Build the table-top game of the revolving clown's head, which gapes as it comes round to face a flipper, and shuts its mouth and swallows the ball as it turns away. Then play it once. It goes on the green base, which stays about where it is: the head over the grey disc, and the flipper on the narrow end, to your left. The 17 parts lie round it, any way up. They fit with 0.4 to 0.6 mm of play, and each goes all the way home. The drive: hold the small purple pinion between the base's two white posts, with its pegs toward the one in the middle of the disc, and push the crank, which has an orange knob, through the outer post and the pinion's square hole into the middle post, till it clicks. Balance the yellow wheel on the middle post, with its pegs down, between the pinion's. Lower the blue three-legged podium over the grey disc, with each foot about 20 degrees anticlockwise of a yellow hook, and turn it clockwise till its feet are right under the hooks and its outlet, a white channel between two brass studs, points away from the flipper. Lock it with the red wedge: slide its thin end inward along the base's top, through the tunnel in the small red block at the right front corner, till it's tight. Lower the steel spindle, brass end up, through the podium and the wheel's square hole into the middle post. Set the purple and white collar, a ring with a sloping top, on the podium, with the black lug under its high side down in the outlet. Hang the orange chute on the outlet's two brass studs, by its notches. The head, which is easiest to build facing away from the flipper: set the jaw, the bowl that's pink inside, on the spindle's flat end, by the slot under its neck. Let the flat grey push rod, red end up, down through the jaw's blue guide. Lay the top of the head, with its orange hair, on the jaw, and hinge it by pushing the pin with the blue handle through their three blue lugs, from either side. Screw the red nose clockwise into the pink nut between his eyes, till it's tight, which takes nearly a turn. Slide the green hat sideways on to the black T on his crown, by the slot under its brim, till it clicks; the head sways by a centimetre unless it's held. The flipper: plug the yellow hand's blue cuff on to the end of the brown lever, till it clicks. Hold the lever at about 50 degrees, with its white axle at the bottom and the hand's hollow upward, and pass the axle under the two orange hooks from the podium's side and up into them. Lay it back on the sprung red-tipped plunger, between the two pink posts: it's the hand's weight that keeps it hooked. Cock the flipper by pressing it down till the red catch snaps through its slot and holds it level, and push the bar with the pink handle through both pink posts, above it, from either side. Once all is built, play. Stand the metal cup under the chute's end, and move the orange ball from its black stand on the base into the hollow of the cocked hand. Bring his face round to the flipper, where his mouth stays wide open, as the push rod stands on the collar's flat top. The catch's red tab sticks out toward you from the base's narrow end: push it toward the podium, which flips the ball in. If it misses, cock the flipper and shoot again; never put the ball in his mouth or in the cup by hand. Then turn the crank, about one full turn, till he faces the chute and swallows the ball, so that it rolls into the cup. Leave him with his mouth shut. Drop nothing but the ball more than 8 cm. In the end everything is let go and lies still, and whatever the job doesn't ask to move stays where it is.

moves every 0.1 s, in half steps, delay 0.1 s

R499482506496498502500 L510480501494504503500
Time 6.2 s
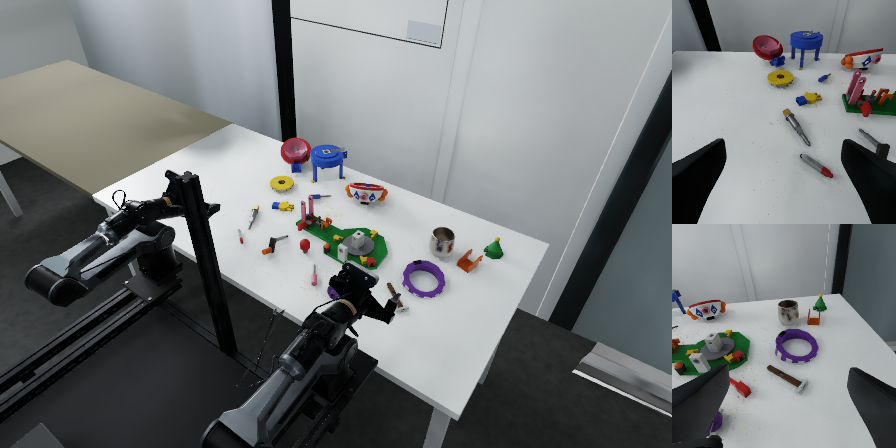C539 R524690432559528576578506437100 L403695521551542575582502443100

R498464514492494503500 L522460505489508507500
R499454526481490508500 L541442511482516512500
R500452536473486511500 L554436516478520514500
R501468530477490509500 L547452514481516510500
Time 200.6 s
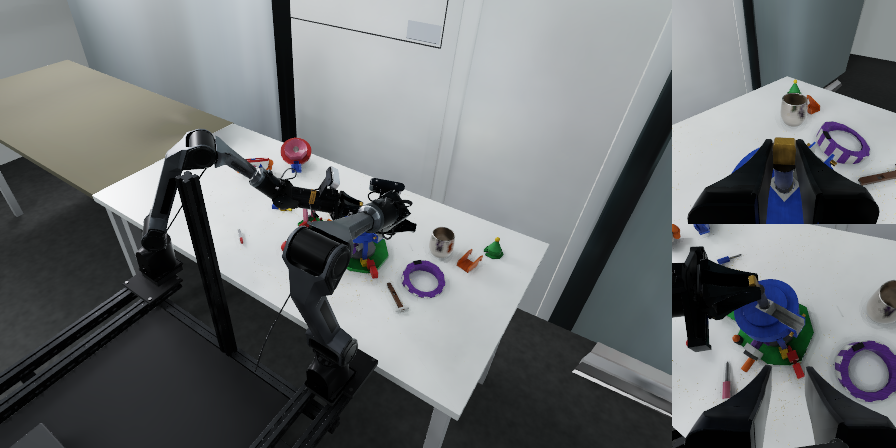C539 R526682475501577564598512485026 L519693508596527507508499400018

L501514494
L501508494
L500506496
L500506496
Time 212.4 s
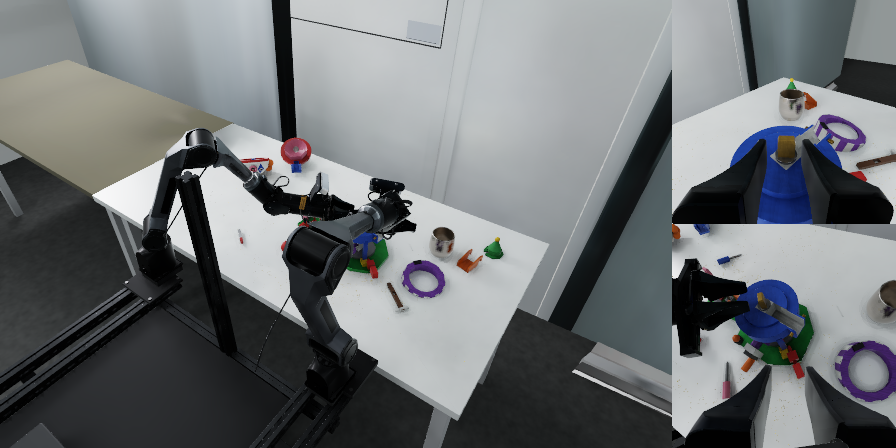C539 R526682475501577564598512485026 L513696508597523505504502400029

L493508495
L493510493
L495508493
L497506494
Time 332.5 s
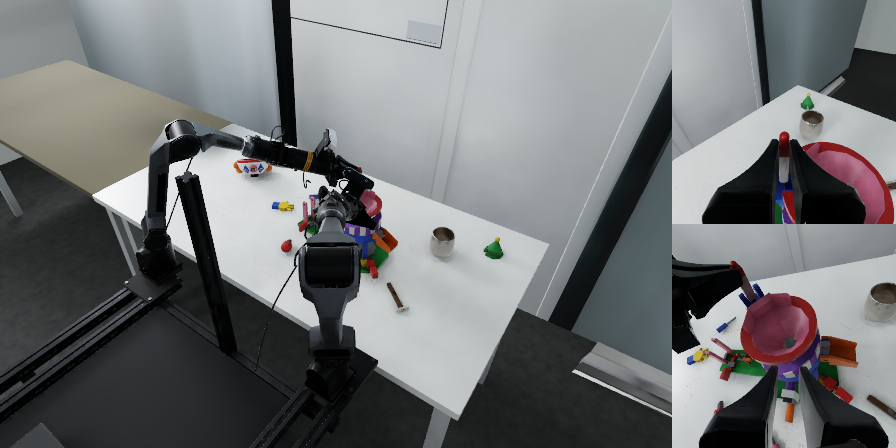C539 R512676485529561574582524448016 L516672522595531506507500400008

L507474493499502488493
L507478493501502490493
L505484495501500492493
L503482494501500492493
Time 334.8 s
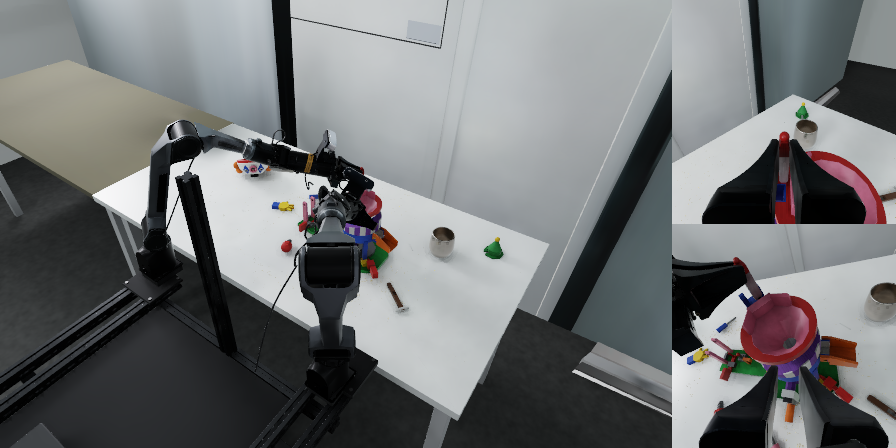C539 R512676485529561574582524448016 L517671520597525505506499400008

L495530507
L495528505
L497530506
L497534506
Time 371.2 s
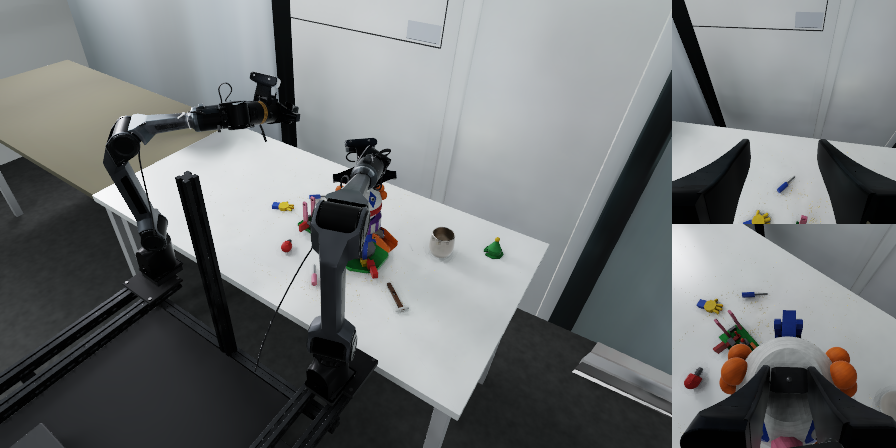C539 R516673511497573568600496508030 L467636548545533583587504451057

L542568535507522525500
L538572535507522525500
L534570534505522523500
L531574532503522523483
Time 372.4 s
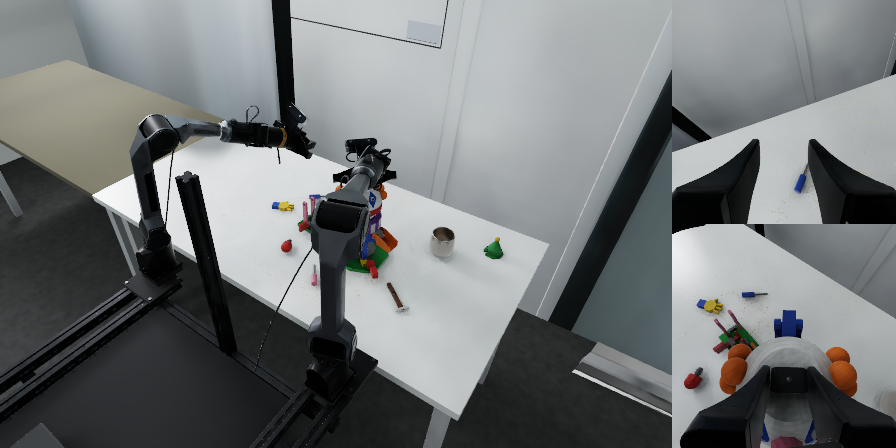C539 R516673511497573568600496508030 L479673566558548566561528426041

L496584518494522513500
L492586515491522511500
L493586511489520509500
L487586511489520509500
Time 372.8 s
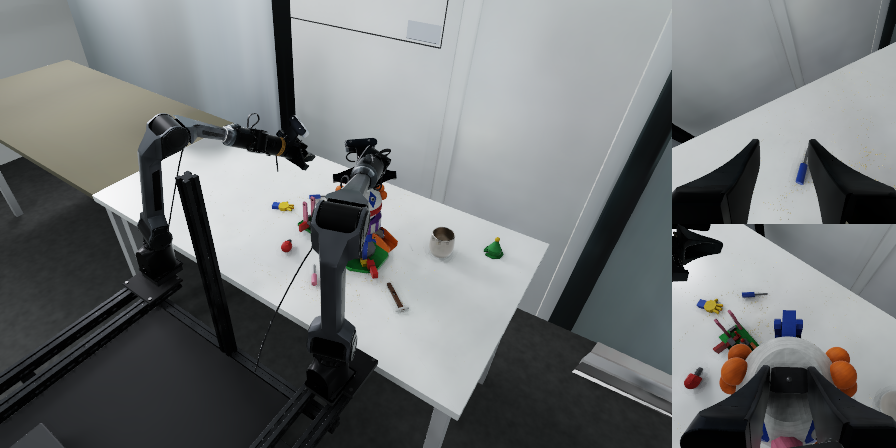C539 R516673511497573568600496508030 L478687570561555557551528419041

L483586506487522507500
L481582504487522505500
L480584502486522502500
L478584499484522500500
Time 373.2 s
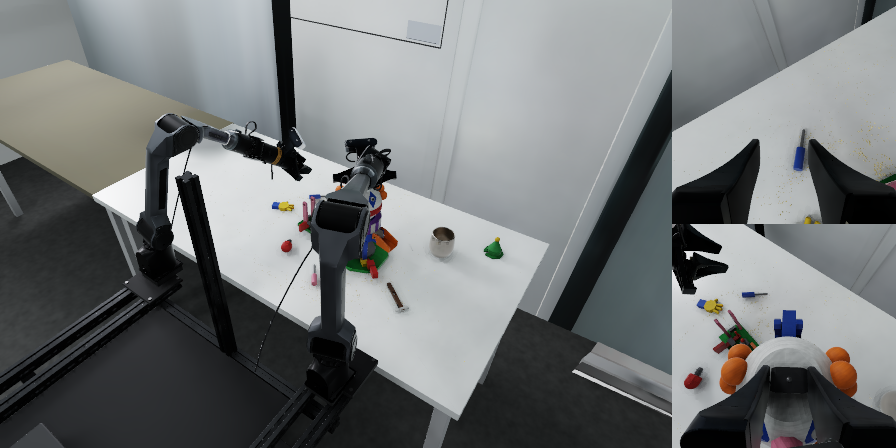C539 R516673511497573568600496508030 L475700572565560546540524412041

L476580497484520498500
L480576496486518496500
L485568494487516494500
L489556493489514493500
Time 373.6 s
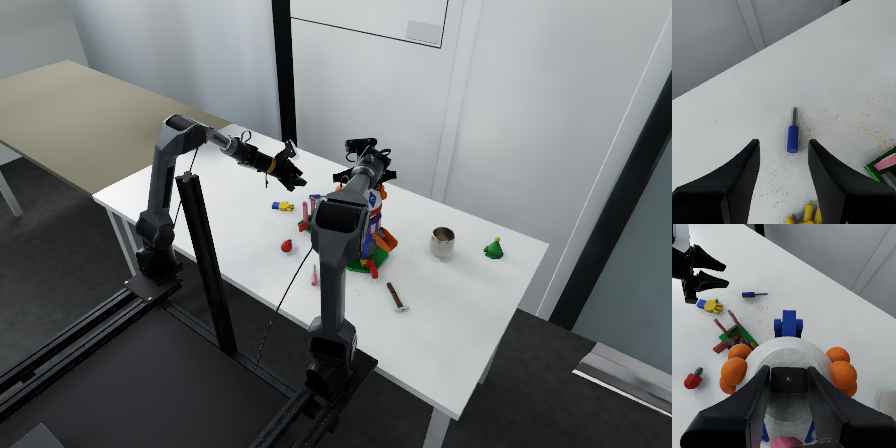C539 R516673511497573568600496508030 L471714573570563534530517406041

L491544493489510493500
L495532495493508493500
L502524496495504495500
L510516497496502496500
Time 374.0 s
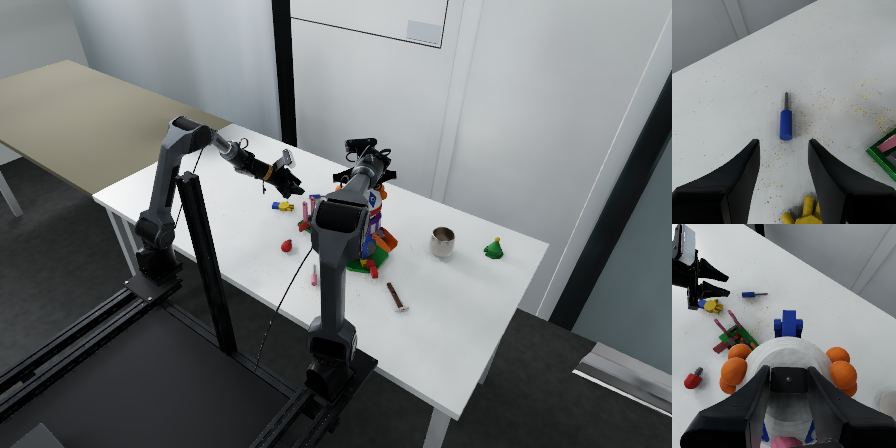C539 R516673511497573568600496508030 L470721572573563527526511404041

L514510500
L516504504
L518502504
L520504502501502494500
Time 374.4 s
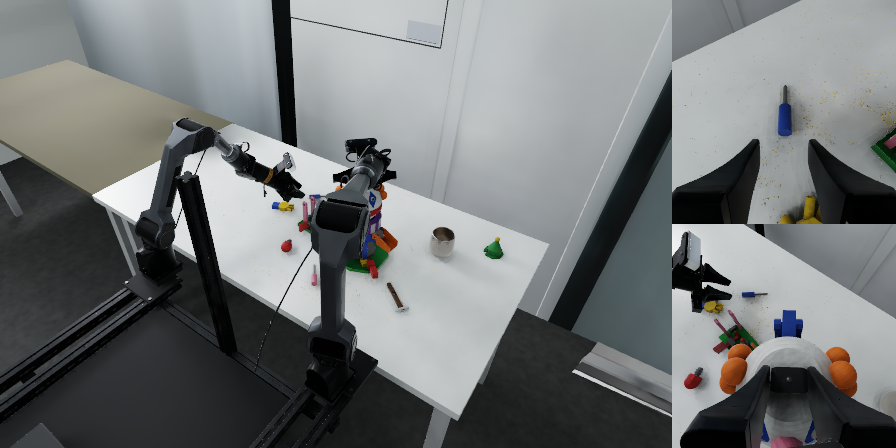C539 R516673511497573568600496508030 L471724573573563527526510404041

L518502500
L514498498
L512494497
L510490497
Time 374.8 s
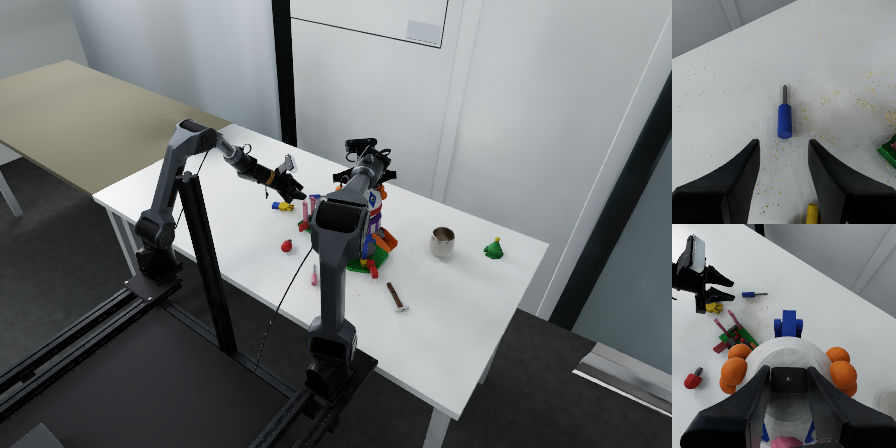C539 R516673511497573568600496508030 L472726573573563526525510404041

L510490497
L508490497
L508490497
L508492499
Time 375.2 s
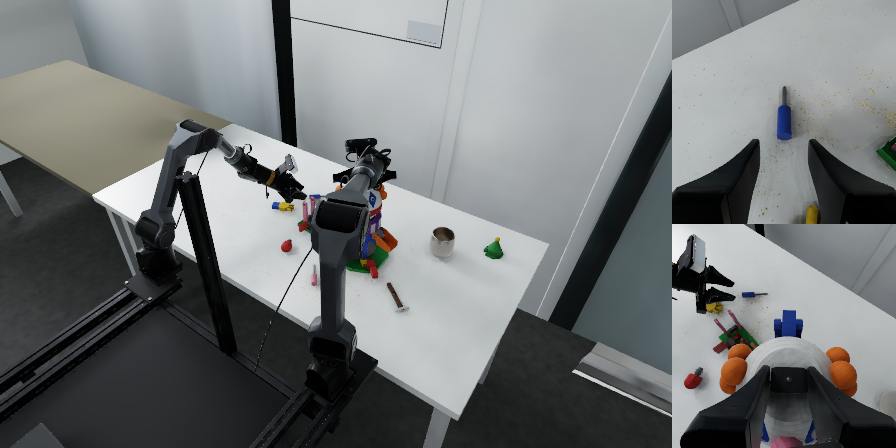C539 R516673511497573568600496508030 L472726573574562526525510404041

L504494498
L502496500
hold
hold
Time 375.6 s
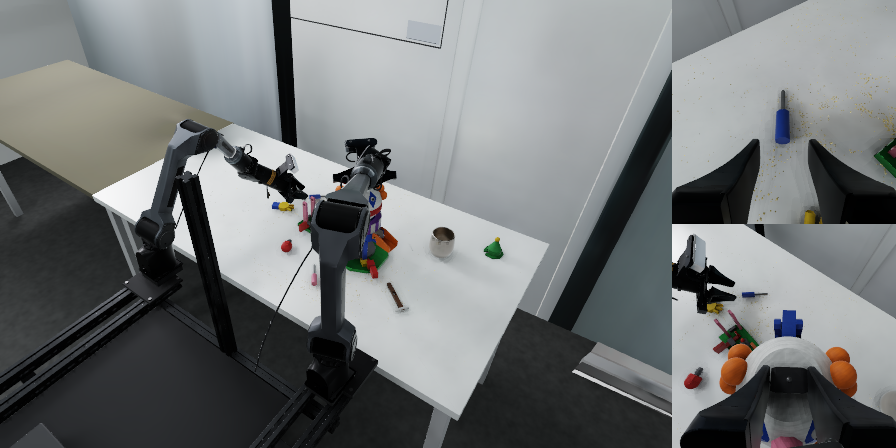C539 R516673511497573568600496508030 L473725573574562526525510404041

hold
L513508506496500498500
L523516511494502497500
L525522511494502497500
L521526507494502499500
L518524502
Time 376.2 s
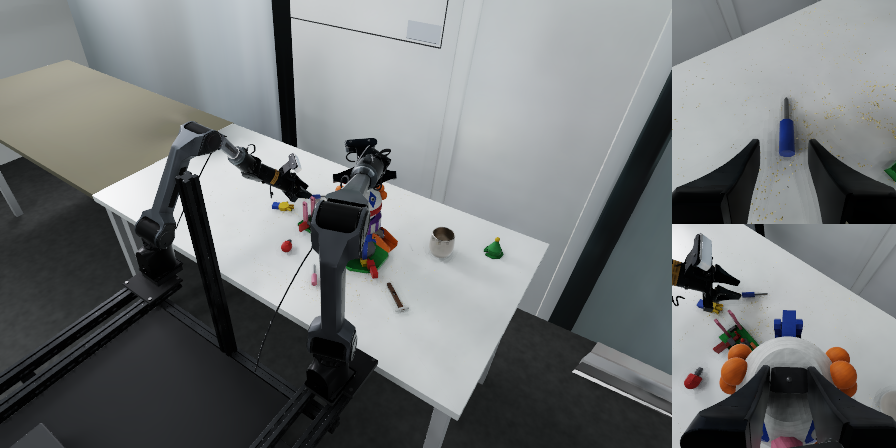C539 R516673511497573568600496508030 L477727575576560525525508404041

L516522502
L512520499
L510520501
L510520501
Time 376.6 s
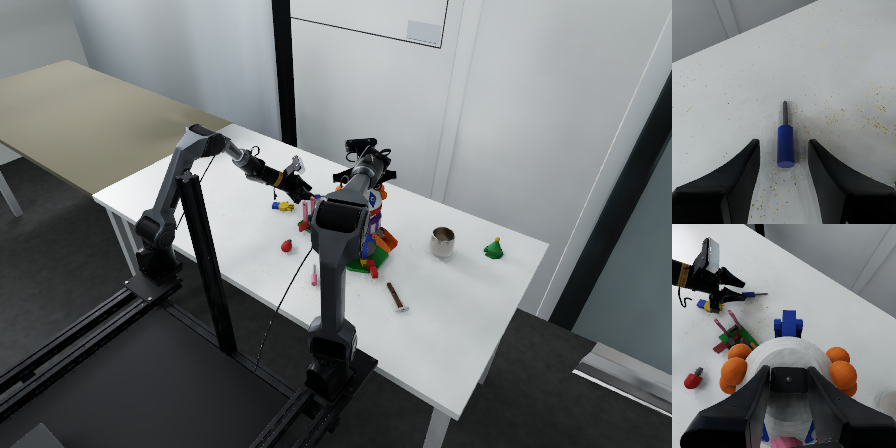C539 R516673511497573568600496508030 L480729576576560524524507403041

L512520503
L506516503498498502466
L500514502498498504466
L496512502498498504482
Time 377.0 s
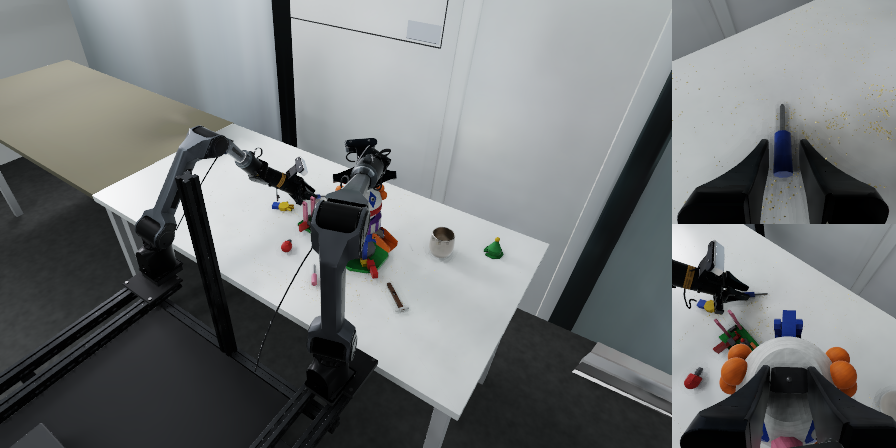C539 R516673511497573568600496508030 L482730576577559523524507403008

L496512502
L494514501
L494514501
L494512501
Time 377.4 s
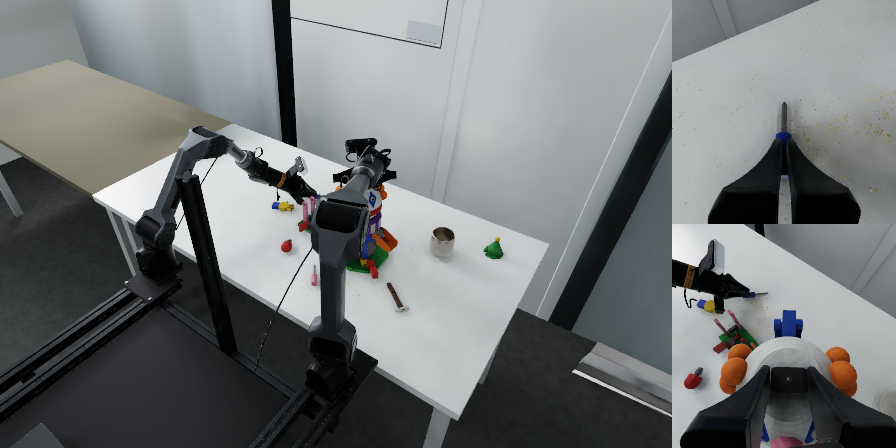C539 R516673511497573568600496508030 L482729576577559523524506403004

L494512501
L494512501
L494512499
L494510499
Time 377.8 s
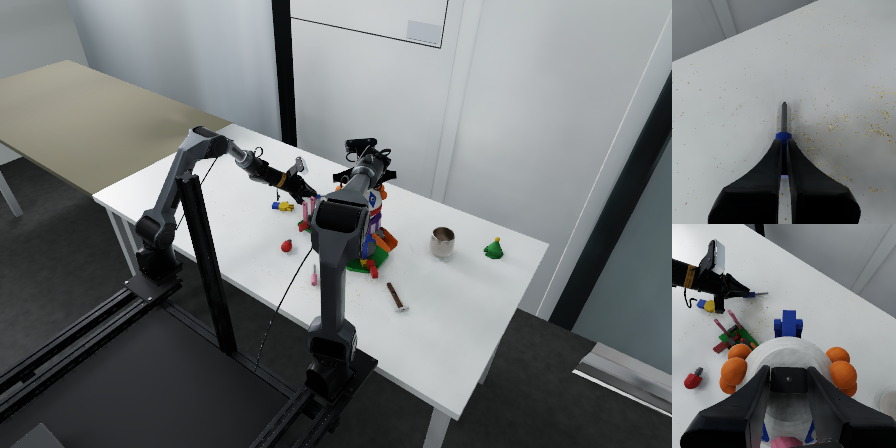C539 R516673511497573568600496508030 L482729576577560523524507403004

L496510500
L496508500
L496508500
L496508500
L498506500
L498506500
L498506500
L498506500
L498506500
L498506500
L498504500
L498504500
L498504500
L498504500
L498504500
L498504500
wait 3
L498502500500500500529
L498502498500500500529
L498502498500500500515
L506486497
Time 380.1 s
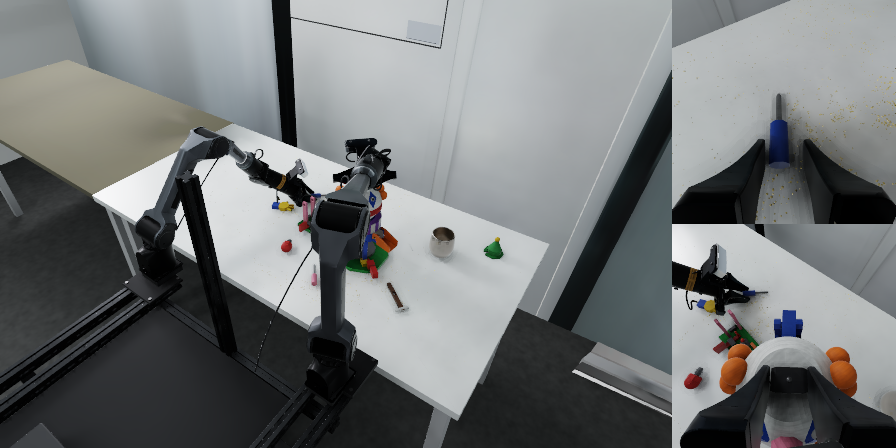C539 R516673511497573568600496508030 L480733576574562524526506404032

L508480499503502494500
L506480499
L506482499
L506482499
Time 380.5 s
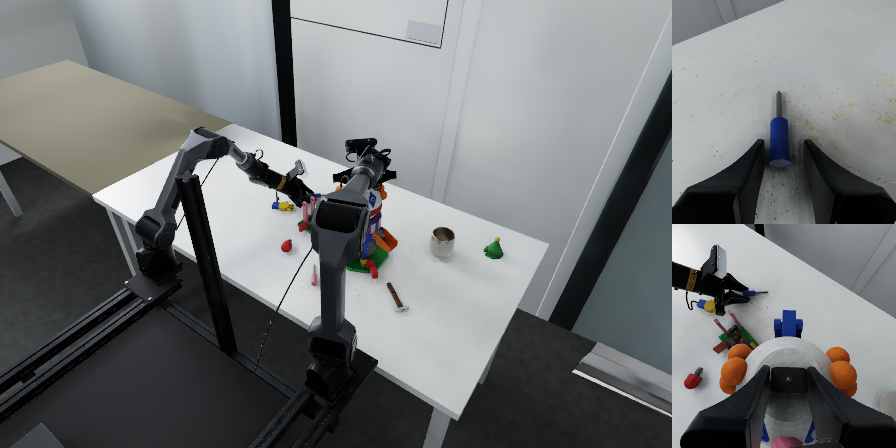C539 R516673511497573568600496508030 L480733576575562523525506403032

L506484501
L506484503
L506484503
L506486503
L506488503
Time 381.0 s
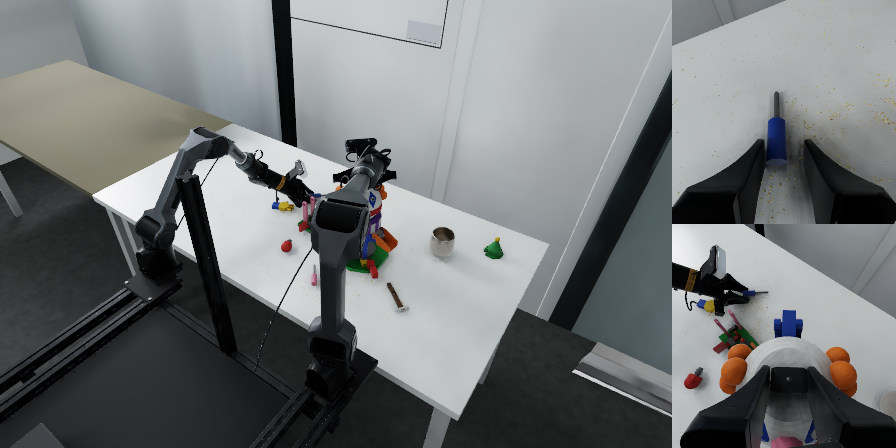C539 R516673511497573568600496508030 L481732576575562523525506403033

L504492502
L502494502
L502496502
hold
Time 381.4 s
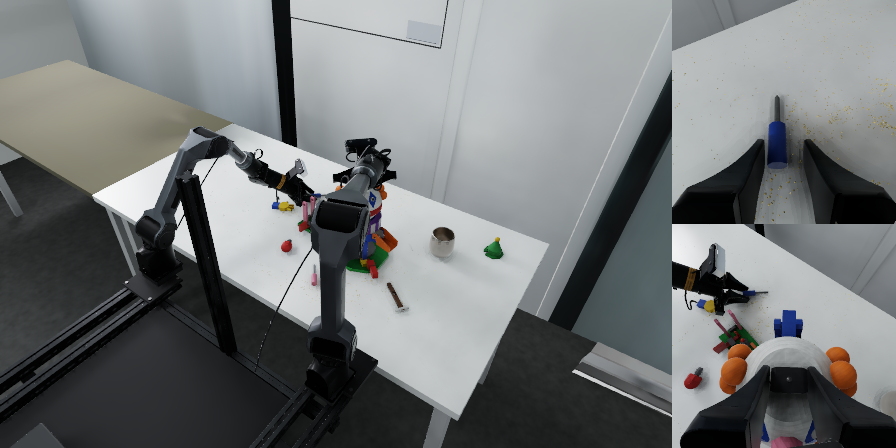C539 R516673511497573568600496508030 L481732576576561523525506403033

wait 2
L505500505498498500500
L509500509496496500500
L511502513494494499500
L511510513494494501500
L505518507496496504500
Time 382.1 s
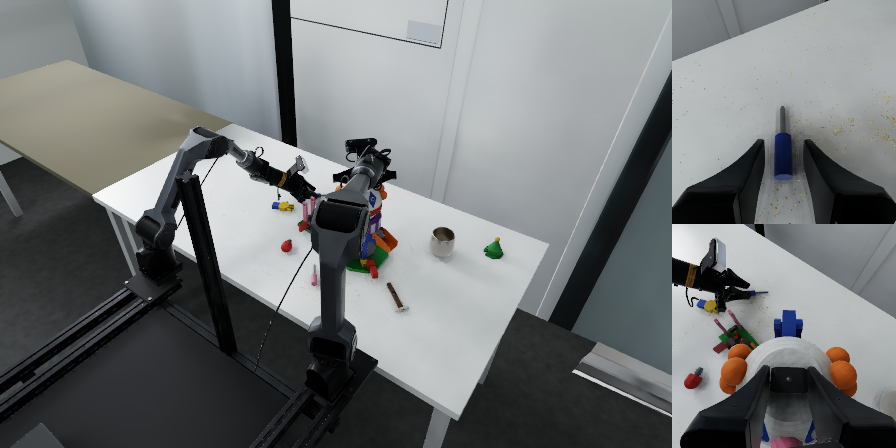C539 R516673511497573568600496508030 L483729578577559525528504404033

L502520500497498506500
L500520498
L500518498
L498516498
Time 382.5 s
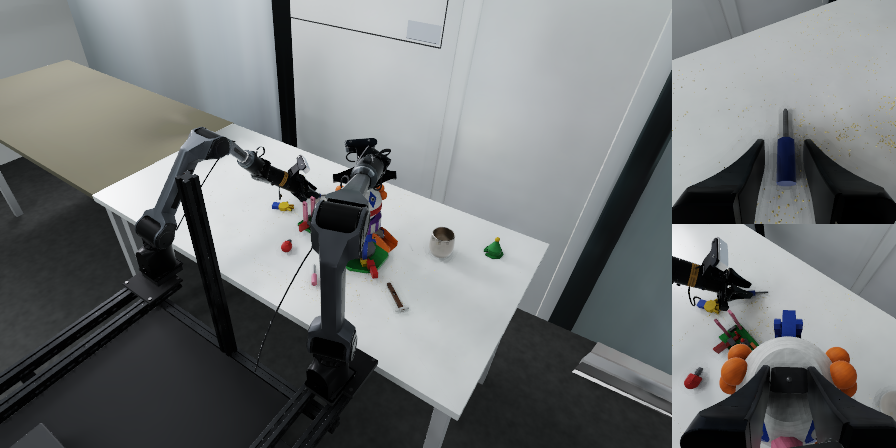C539 R516673511497573568600496508030 L483730578576559525529503404033

L498516498
L498514498
L498508500
hold
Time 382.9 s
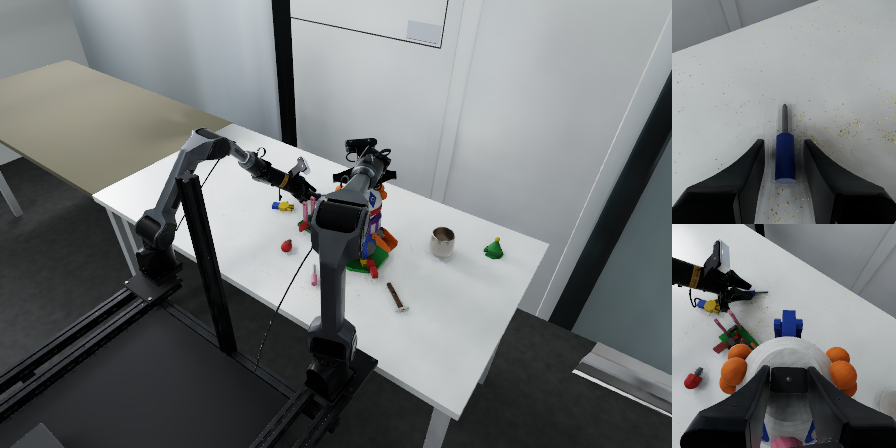C539 R516673511497573568600496508030 L483732578575561525528503404033

hold
hold
L500500500500500500474
L500500500500500500474
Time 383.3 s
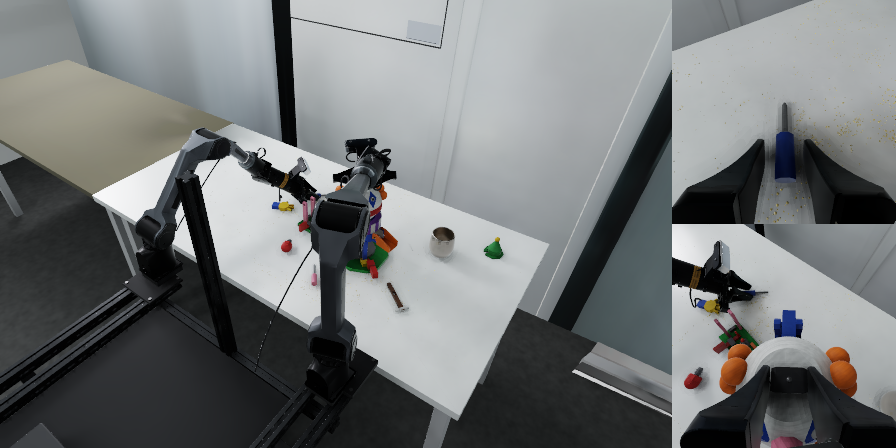C539 R516673511497573568600496508030 L483732578575561524528504404019

L500500500500500500488
L500500500500500500492
L500500500500500500492
L500500500500500500492
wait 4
L502474498498500498490
L505446495496500498490
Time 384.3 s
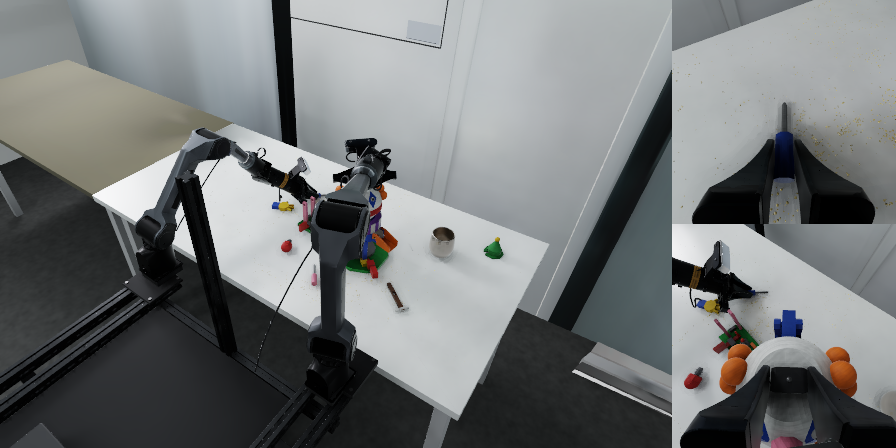C539 R516673511497573568600496508030 L483732578575562524529503404015

L511412471487502490490
L520386450480502484490
L525384422469504476490
L526394400461508475490
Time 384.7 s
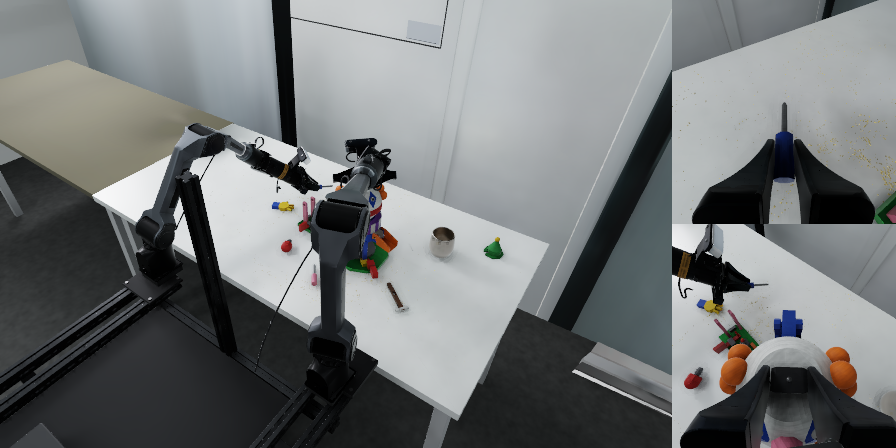C539 R516673511497573568600496508030 L486716573579558520529493405015

L521408388456510477490
L517416385454510479490
L511420385454512481490
L507422384454512483490
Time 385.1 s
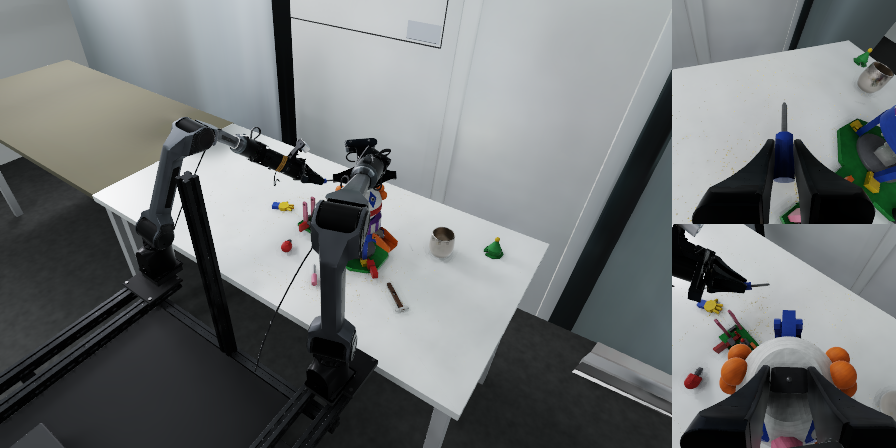C539 R516673511497573568600496508030 L489701556586550503523467409015

L503426384451514484490
L500428383451514486490
L498442399459514489490
L497454419467512492490
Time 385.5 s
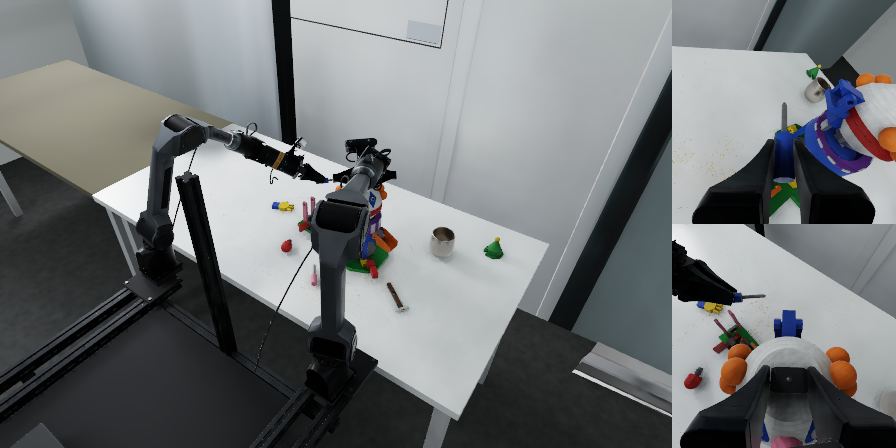C539 R516673511497573568600496508030 L491690539590542486514442419015

L497466437474510495490
L498474449480508496490
L497478457484506496490
L498484470490504497490
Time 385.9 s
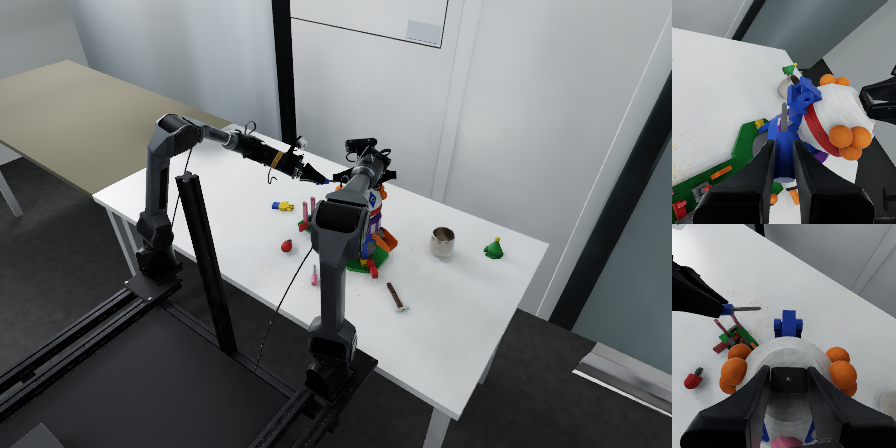C539 R516673511497573568600496508030 L491686531590538478510433426015

L503488476492504497490
L507490479492504497490
L511492477492504497490
L512490479492504497490
